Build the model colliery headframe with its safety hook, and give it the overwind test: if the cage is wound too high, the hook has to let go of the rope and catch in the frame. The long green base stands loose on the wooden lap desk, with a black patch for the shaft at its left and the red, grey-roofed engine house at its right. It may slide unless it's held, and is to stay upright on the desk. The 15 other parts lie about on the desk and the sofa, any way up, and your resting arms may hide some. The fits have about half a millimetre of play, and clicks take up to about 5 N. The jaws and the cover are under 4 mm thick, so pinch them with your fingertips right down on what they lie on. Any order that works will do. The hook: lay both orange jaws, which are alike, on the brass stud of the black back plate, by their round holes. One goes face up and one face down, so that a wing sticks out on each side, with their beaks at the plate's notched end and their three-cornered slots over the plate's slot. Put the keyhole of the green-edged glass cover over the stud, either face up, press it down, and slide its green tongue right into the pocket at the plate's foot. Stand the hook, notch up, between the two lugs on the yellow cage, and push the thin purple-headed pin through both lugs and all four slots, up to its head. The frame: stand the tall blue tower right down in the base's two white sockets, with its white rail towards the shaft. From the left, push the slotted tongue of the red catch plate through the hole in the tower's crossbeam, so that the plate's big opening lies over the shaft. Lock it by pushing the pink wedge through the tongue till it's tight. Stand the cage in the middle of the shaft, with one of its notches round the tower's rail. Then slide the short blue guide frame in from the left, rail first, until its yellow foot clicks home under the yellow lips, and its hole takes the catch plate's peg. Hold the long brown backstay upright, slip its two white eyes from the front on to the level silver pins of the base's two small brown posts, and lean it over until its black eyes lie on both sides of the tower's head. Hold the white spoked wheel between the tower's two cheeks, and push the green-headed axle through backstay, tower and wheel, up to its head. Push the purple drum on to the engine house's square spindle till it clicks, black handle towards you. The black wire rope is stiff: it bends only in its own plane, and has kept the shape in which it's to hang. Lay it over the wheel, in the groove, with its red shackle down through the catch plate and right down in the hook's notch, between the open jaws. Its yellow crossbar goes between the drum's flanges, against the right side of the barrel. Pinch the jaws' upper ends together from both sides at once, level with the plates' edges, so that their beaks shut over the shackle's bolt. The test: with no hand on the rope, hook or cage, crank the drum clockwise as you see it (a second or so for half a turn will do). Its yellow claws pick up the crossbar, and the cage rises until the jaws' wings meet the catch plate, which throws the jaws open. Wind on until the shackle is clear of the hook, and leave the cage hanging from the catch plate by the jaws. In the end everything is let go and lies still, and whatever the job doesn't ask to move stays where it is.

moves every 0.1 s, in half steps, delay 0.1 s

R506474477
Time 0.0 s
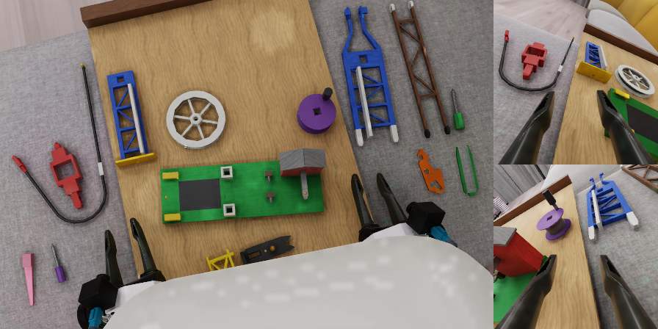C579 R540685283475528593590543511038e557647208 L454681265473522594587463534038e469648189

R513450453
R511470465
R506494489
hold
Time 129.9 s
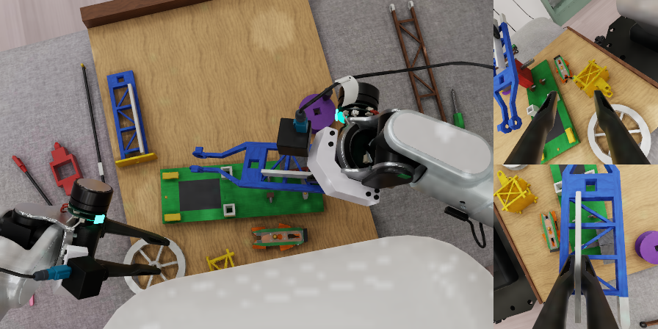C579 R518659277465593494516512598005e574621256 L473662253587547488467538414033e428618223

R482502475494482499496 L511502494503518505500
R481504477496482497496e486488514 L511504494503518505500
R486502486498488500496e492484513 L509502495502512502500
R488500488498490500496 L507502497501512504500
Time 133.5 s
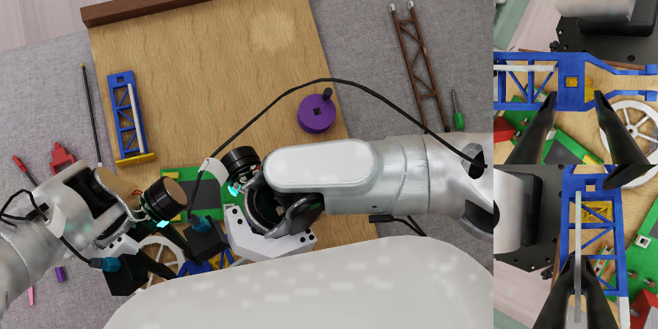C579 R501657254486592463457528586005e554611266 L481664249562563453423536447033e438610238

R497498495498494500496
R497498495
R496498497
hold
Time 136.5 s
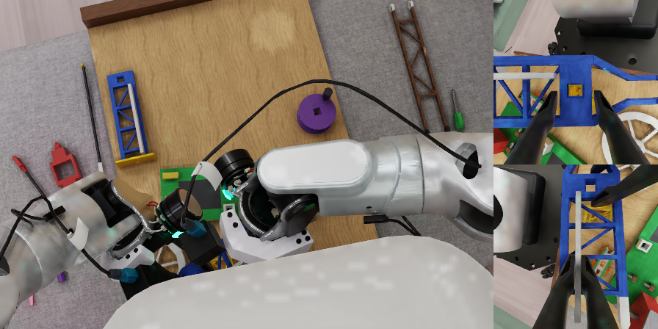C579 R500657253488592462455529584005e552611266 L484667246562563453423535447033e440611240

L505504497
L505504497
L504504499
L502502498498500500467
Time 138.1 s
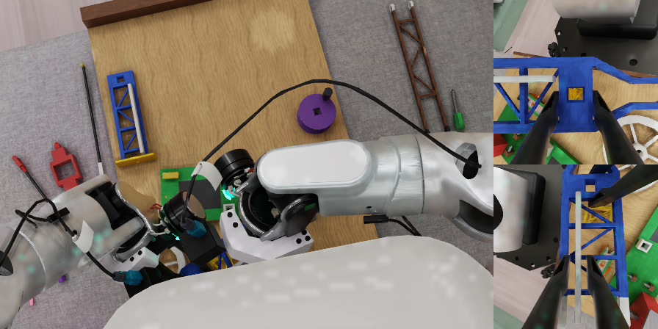C579 R500657253488592462455529584014e552611266 L485668245562563453423535446028e440612240

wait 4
R502496502
R502492502
R505484507
R508476511
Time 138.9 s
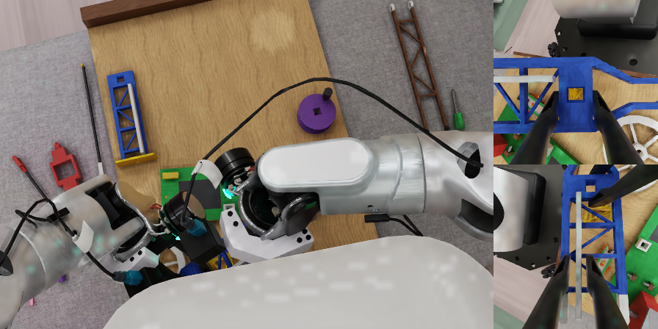C579 R500656253488591462455529584014e553610267 L485668245562563453423535446028e440612240

R510474514
R510474512
R507484507e503474505
R511486506e508474503
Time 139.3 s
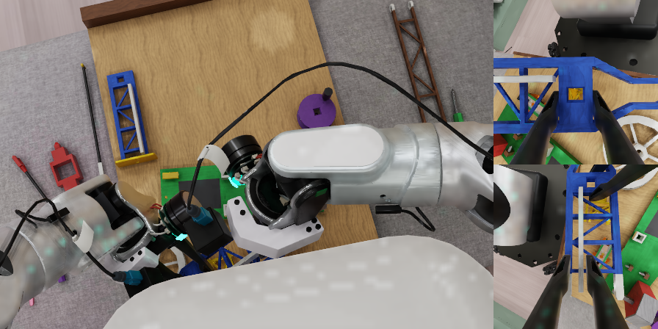C579 R502651256487591461455529584014e555607267 L485668245562563453423535446028e440612240

R519484507
R523482509
R523482509
R521482509
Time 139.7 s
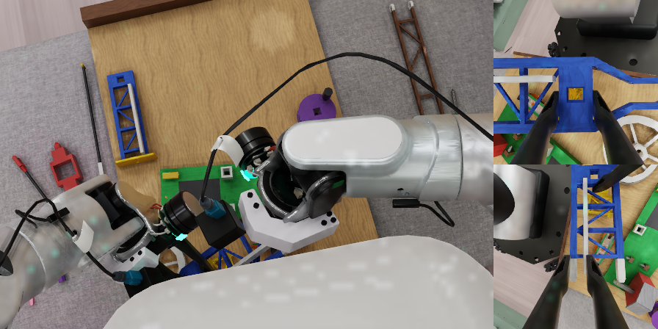C579 R505647257488591462455529584014e558603267 L485668245562563453423535447028e440612240

R521482507
R517486507
R519486507
R521484507
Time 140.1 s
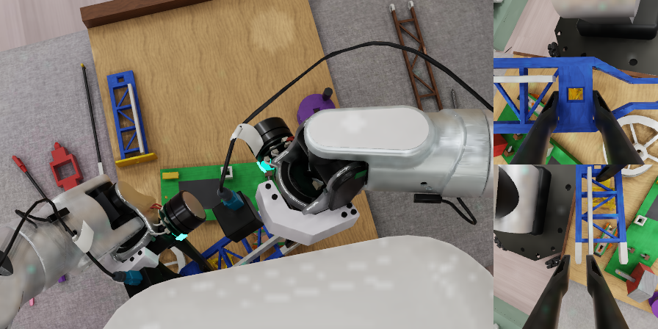C579 R509644258488591462455529584014e562600267 L485668245562563453423535447028e440612240

R523482508e519474495
R523482508e519474495
R525482508
R525484508
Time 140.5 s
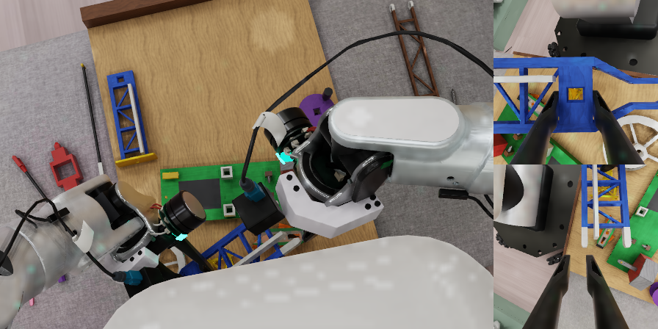C579 R514641260487591462455529584014e565597266 L485668245562563453423535447028e440612240

R523484508
R516490504
R506496503 L500488500e499484504
R502500500 L500476500e495476503
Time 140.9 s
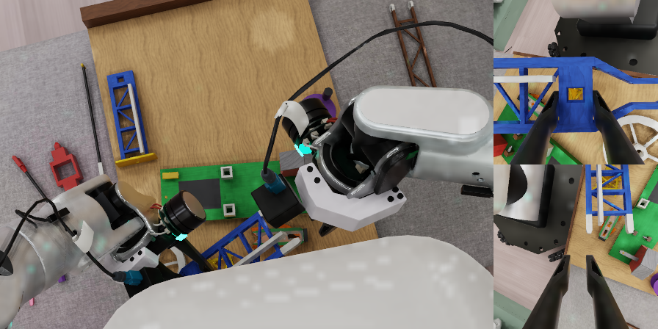C579 R517638261487592462455529584014e569595264 L485668245562563453423535446028e440611240

L502470502
L500470500
L500480502
L502480502
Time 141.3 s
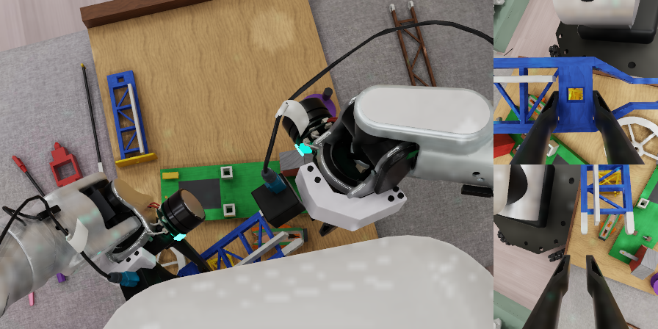C579 R517638261487592462455529584014e569595264 L485662245561563453423535447028e438607240

Re498490500 L502474502
Re498488500 L500470502
L500468502
L502468502
